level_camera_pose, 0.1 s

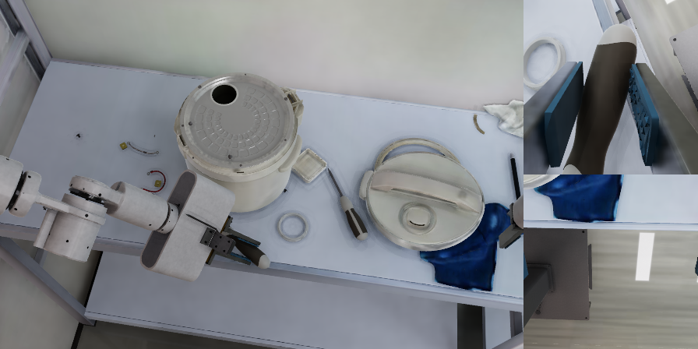R 405 771 292, -2 100 3, 99 2 -13, 94. L -25 927 341, 65 76 0, -44 38 -82, 26. Camera 983, 0 88 47, 100 0 0
R601693323498600503599502487094 L494732335565576500456538418026

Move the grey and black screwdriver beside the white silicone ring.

R601692323498600503599502487094 L500733336566575503460537416015
